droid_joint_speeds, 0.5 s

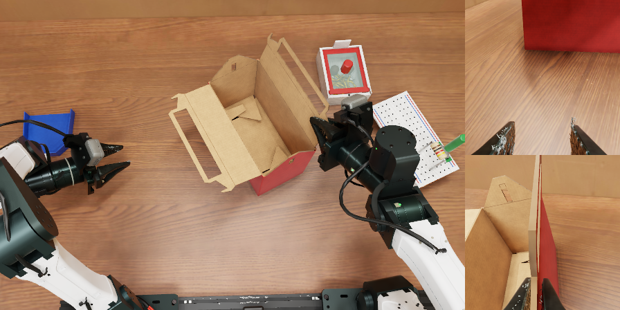R joints 9 62 31 8 -22 6, 338 -136 215, 79 49 -36, 44 -87 -23, 3. L joints 33 115 63 -58 68 112, 320 272 98, 39 -85 -35, -91 -42 1, 39. Camera 29 36 910, 33 -1 -94, -3 -100 0

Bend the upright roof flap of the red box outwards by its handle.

[-0.26, 0.27, -0.09, 0.38, -0.51, 0.67, 1.00, 0.00, 0.00, 0.00, 0.00, 0.00, 0.00, 0.58]
